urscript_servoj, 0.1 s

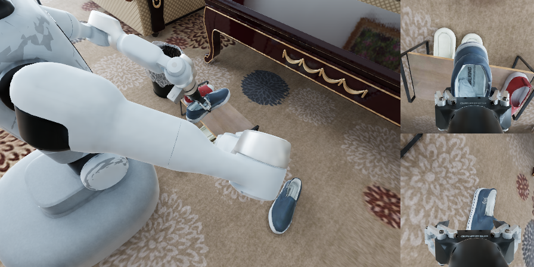R joints 10 44 -92 83 93 -30 49, 466 -441 134, 36 -48 -80, 35 -72 60, 100. L joints 2 -68 55 -90 59 -9 73, 499 -35 233, 42 -5 -91, -5 100 -8, 75. Camera 11 -527 1003, 39 42 -82, 74 -68 1
servoj([0.1714, 0.7688, -1.6095, 1.4467, 1.6210, -0.5285, 0.8629]) # right
rq_move(2) # right
servoj([0.0365, -1.1836, 0.9559, -1.5777, 1.0369, -0.1609, 1.2698]) # left
rq_move(64) # left

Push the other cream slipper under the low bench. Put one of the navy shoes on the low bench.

servoj([0.2444, 0.7535, -1.6925, 1.4187, 1.6356, -0.5120, 0.7688]) # right
rq_move(0) # right
servoj([0.0115, -1.2605, 0.9555, -1.4613, 1.0201, -0.2086, 1.2556]) # left
rq_move(164) # left
